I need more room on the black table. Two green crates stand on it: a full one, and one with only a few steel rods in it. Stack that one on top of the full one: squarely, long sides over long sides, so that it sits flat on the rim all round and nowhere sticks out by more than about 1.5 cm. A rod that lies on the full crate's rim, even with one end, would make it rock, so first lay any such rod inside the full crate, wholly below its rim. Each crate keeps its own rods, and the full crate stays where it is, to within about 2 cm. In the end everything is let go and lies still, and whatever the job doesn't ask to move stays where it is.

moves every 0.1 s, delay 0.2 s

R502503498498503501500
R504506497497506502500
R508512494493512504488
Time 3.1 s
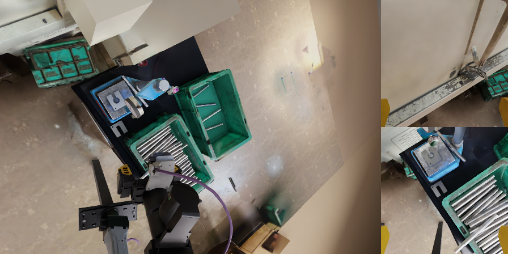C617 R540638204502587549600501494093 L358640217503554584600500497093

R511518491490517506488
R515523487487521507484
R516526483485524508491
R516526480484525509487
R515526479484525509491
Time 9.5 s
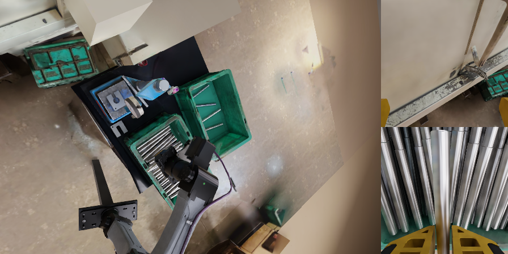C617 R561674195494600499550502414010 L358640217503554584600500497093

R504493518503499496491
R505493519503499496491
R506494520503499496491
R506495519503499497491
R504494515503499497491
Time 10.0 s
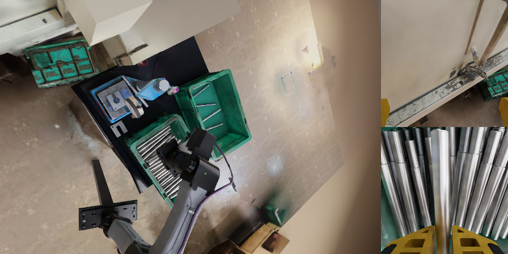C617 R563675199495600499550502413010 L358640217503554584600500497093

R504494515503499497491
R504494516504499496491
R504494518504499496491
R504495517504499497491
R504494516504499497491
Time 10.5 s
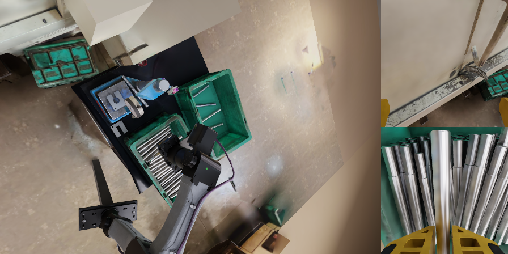C617 R564675202496600499550501413010 L358640217503554584600500497093

R503494513504499497491
R502493512503499497491
R502493511503499497491
R502493511503499497491
R502494510503499498491
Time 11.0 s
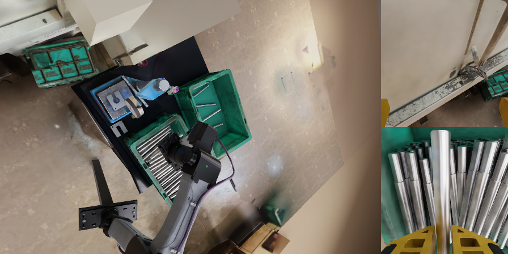C617 R565675204497600500550501413010 L358640217503554584600500497093

R502494510503499498491
R502494510503499498491
R502494510503499498491
R501494510503499498491
R501495508503499498491
R500497504
R500498503
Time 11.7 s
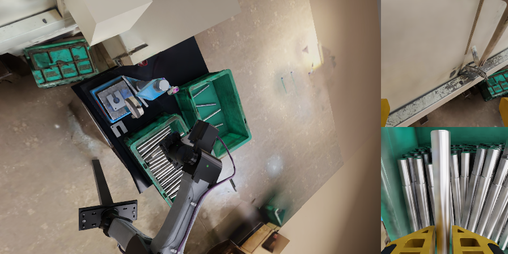C617 R565674205498600501550502413010 L358640217503554584600500497093

R500498503
R500498503
R500498503
R501498503
R500498503
R500498502
R500498501
R501498501
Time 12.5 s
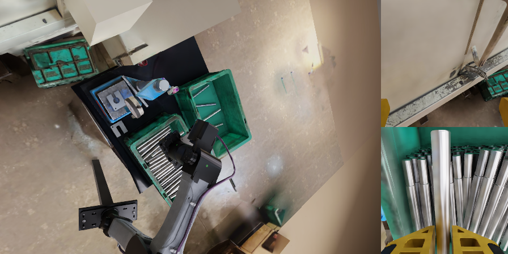C617 R565674206498600502550502414010 L358640217503554584600500497093

R501498501
R501498501
R501498501
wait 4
R498508500
R497518500
R495527499
R493530496
R496522498
R498514499
R499506499502500499514
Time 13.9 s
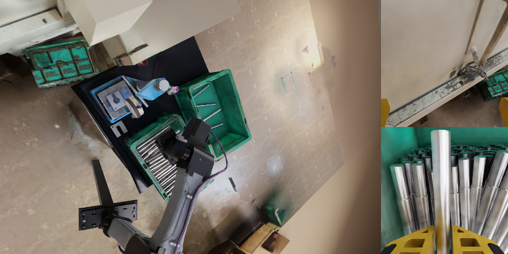C617 R564682206498600501551502414010 L358640217503554584600500497093

R498502498501500499513
R497502497501500500511
R494503500
R493503500502500503500
R493503500502500503500
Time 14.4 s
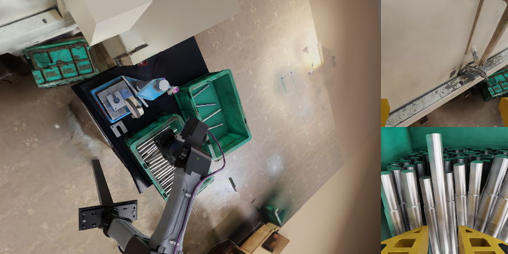C617 R565684206501600500551499414022 L358640217503554584600500497093

R493492500502500503500
R493481500502500503500
R496464501503503502500
R497451499502507503500
R500464493499514504500
R503484488496520506500
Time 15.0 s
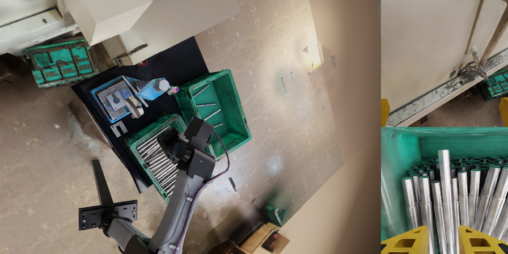C617 R567676209504600506550503413022 L358640217503554584600500497093

R505505486494525507505
R510512488494527507505
R513510492496528506500
R515507494498529504500
R515506495498529503500
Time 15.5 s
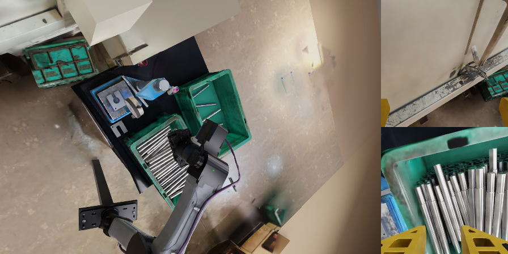C617 R571668209507599508528506404027 L358640217503554584600500497093

R516507495498529503500
R517508496498529503500
R519508495497530503500
R519509494497530502505
R519509494497530502505
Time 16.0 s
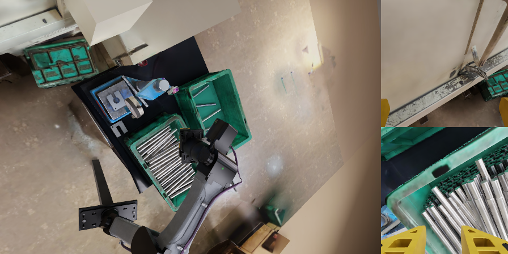C617 R577668211510599509495510401027 L358640217503554584600500497093

R519510493497529502500
R521511494497529502500
R522512493497530502500
R522514493497530502500
R522515493497530502500
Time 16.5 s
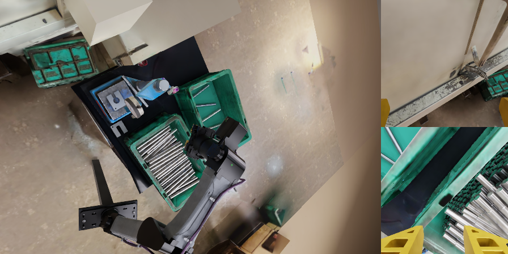C617 R585669212514599509462514409031 L358640217503554584600500497093

R522515494497530502500
R523515494497529502500
R522515493497529502500
R514514490496522503500
R511514489495520504505
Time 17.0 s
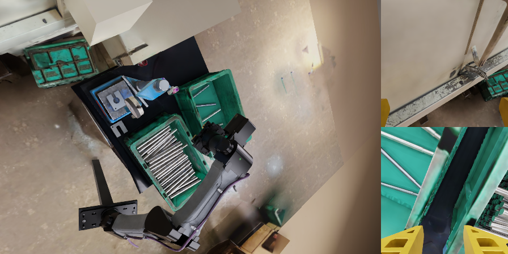C617 R594671215519598508434518427031 L358640217503554584600500497093

R510513489495518504505
R511514490495517504500
R506515487494513504500
R504515487494512505500
R504514487494511505500
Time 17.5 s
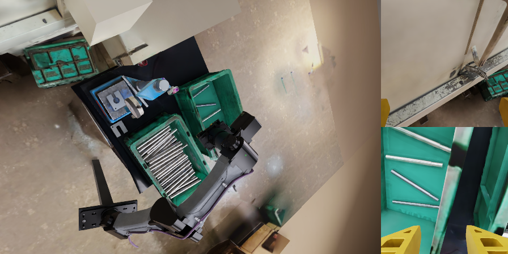C617 R600672216521598506420521444036 L358640217503554584600500497093

R506514488494512504500
R505515487494510505500
R503515487494509505500
R503514487494509505500
R501513487494507505500
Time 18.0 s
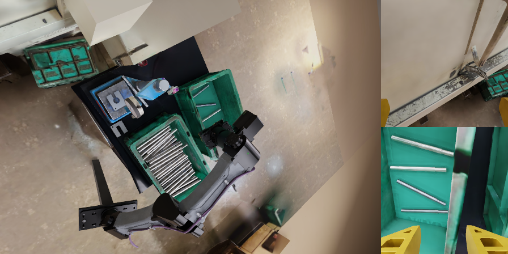C617 R603672216522597505414522454036 L358640217503554584600500497093

R500513487494505505500
R498514487493503505500
R498513487493502505500
R497513487493502505500
R497513488493502505500
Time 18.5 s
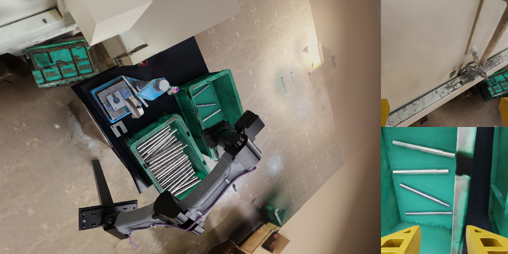C617 R604673217522597504412522459036 L358640217503554584600500497093

R497513488493502505500
R497513488493502505500
R497514488494501505500
R497514488494501505500
R497514488494501505500
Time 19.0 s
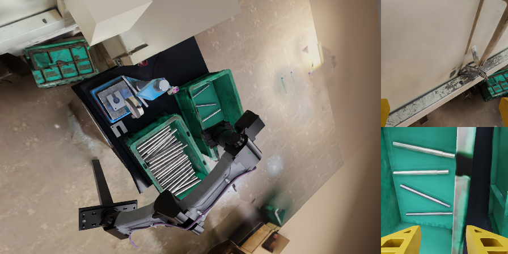C617 R604672216522597504411522459036 L358640217503554584600500497093

R497514488494501505500
R497514488494501505500
R495523487492501507506
R493530487491501508506
R494538489490501509500
R496543494490500509500
R499544497491500508495
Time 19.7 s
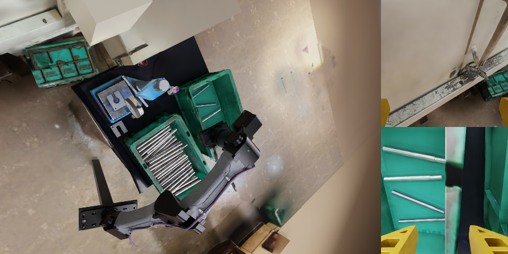C617 R603677214518598499410516459041 L358640217503554584600500497093

R500545497491500508495
R500536498494500506494
R501528499496500504500
R501517499498500502465
R502512499499500501466
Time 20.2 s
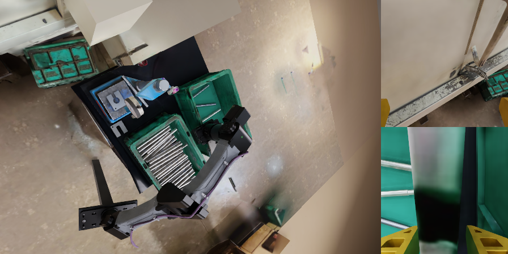C617 R602690213509599490409504458035 L358640217503554584600500497093

R501510499499500501486
R500510498498500502493
R500510498498500502492
R500510498499500502492
R501504496
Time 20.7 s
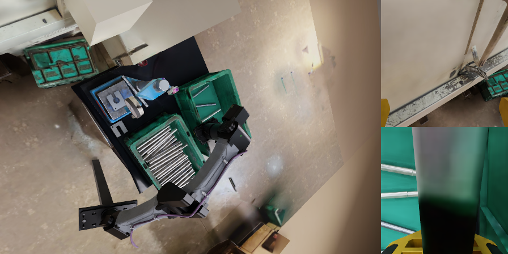C617 R603691214509599490409504458008 L358640217503554584600500497093

R502497494500499501492
R505483490501498499492
R507468486502497497492
R511451480504496494492
R513433477507495491492
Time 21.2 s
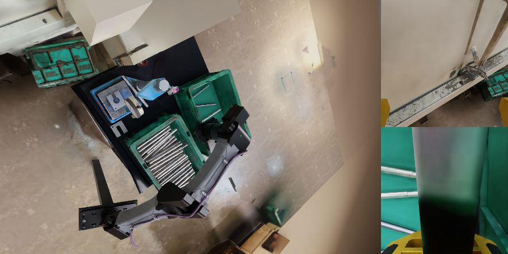C617 R603691213509599490409504458008 L358640217503554584600500497093

R514414475510494485493
R511417482511495484493
R510422491512496483493
R513411493516495478493
R513421499516495479493
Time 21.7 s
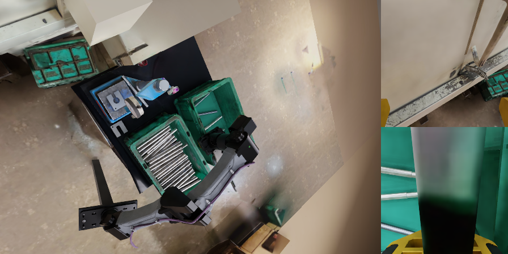C617 R604685204505599487411499455008 L358640217503554584600500497093

R513427501515496480493
R513413495517497477493
R512419497517497478493
R511424498516498479493
R511430501516499479493
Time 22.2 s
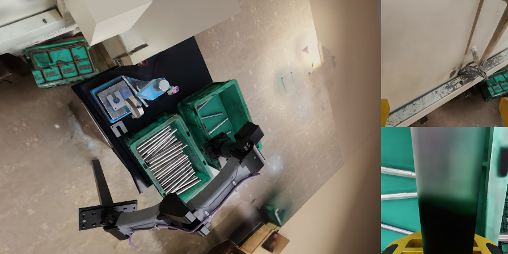C617 R605677201509599490412503452008 L358640217503554584600500497093

R512417496518498476493
R512421498517497477493
R512425499517498477493
R503413492518498475493
R501419494517498476493
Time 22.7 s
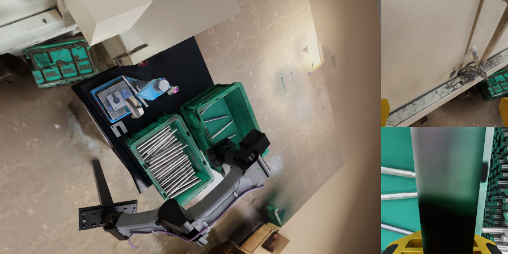C617 R605670198513599493413508451008 L358640217503554584600500497093

R502426496516498478493
R496421489516498477493
R486433483513499481493
R475439477512499484493
R469443474511500485493
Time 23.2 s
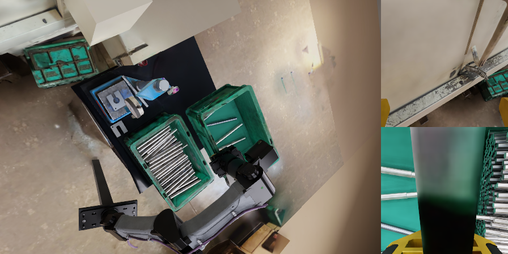C617 R602659195521598499415517450008 L358640217503554584600500497093

R481447485512500484493
R477456485511499486493
R477463485511499486493
R470469481510500488493
R470467484512500486493
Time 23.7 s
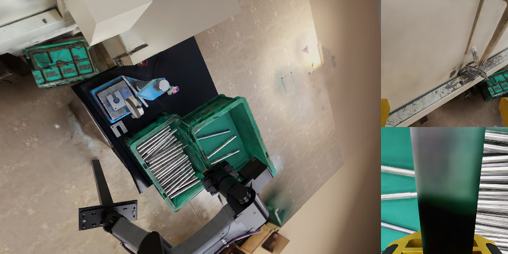C617 R590654185520598498415516450008 L358640217503554584600500497093

R471466486514500484493
R473469487514501484493
R475472488514501485493
R476476488514502485493
R478479490513502486493
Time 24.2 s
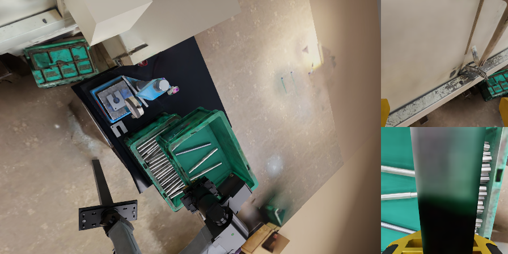C617 R574654175517598495416512448008 L358640217503554584600500497093

R479481490513502487493
R483480492513502487493
R485481493513502487493
R491481497512502488493
R493482498511502489493
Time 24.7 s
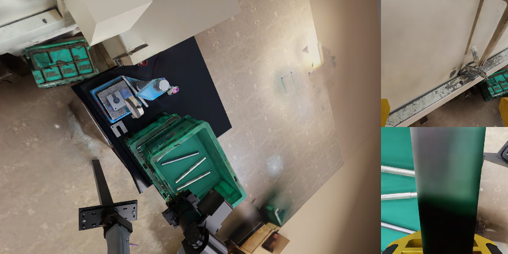C617 R561654168518598497416514448008 L358640217503554584600500497093

R495483498510502489493
R494484497510502490493
R494484497510502490493
R495482497510502490493
R495483497509502491493
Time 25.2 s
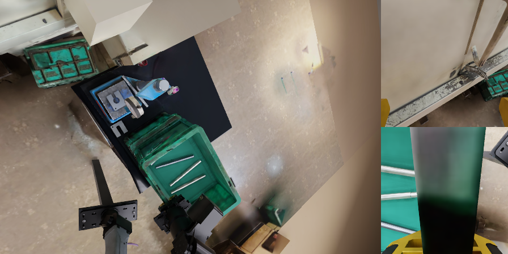C617 R557655166520598499416516448008 L358640217503554584600500497093

R495484496508501491493
R494485495508501491493
R495485495508501492493
R497484496508502492493
R500483497507502492493
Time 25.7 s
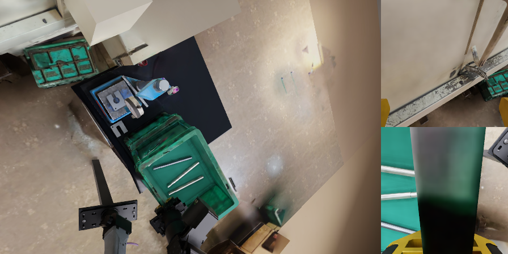C617 R554655165521598500416518449008 L358640217503554584600500497093

R500484498507502492493
R500484498507502492493
R500484498507501492493
R500484498507501492493
R500484498507501492493
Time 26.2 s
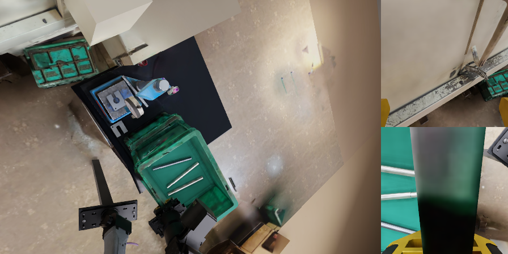C617 R554655165521598501416519449008 L358640217503554584600500497093

R500484498507501492493
R500484498507501492493
R500484498507501492493
R501485498506501492493
R502488499505501494493
R504492501503501496493
R505494503502501497493
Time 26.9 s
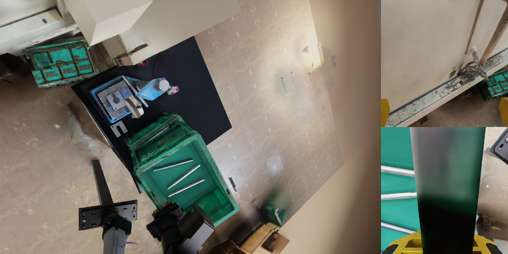C617 R553653164525597505417524450008 L358640217503554584600500497093

R505494503502501497493
R505494503502501497493
R505494503501500497493
R505494503501500497493
R505494503502500497493
R505494503502500497493
R505494503502500497493
R505494503502500497493
R505494503502500497493
R507497508500500499493
R508500512497501500493
R510503514496501501493
R510506515495501502493
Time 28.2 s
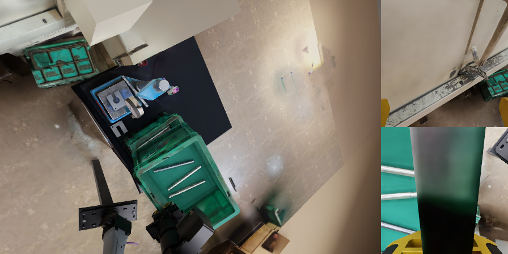C617 R553652164526596505416525451008 L358640217503554584600500497093

R509506512496501502493
R509505511496501501493
R509504510497501501493
R509504510497501501493
R509504509497501501493
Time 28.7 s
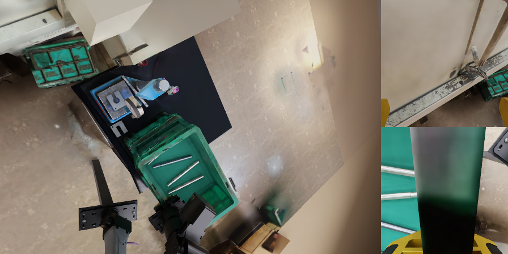C617 R554655167521598498416517449008 L358640217503554584600500497093

R508504509497501501493
R508504509497501501493
R508505508497501501493
R507505507497501501493
R507505506497501501493
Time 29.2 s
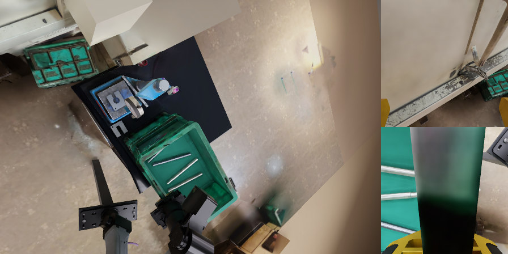C617 R555657169518598495415513449008 L358640217503554584600500497093

R506505505497501500493
R506505505497501500493
R506505505497501500493
R506505505497501500493
R506505505497501500493
R506505505497501500493
R506505504
R505505503
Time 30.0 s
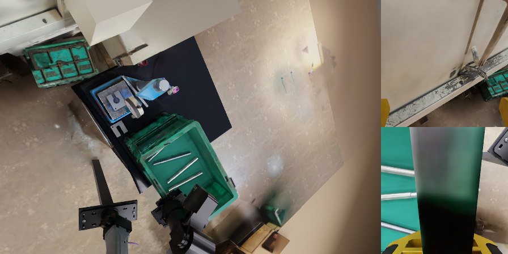C617 R556657169518598495415513449008 L358640217503554584600500497093

R504505502
R504505501
R504505501
R504505501
R504505501
R504505501
R504505501
R504505501
R504505501
R504505501
R504505501498502500540
R504505501498502500540
R501506500498500502531
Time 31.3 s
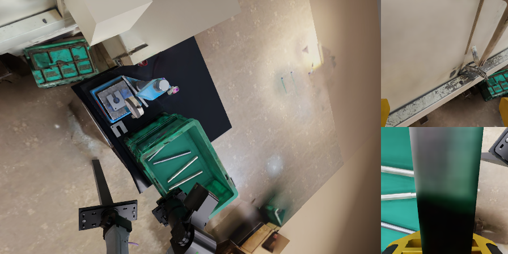C617 R557657170519598494415513448014 L358640217503554584600500497093

R494507497497499505505
R491507497497498507500
R490508497497497508500
R489508497497497508500
R489508497497497508500
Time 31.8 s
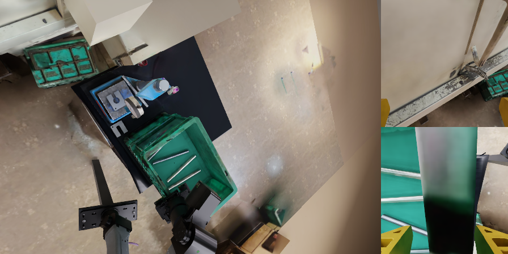C617 R560656171525597494415519452051 L358640217503554584600500497093

R489506496499497506511
R488503496500497505511
R487501495502496503510
R486499495503496502505
R486495494505496500507
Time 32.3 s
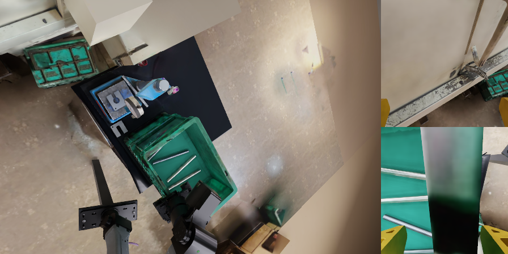C617 R561656172526596495414520452062 L358640217503554584600500497093

R486494494505496500505
R487487494507495498500
R488480495508494495500
R488473496510493493500
R489470496510492492500
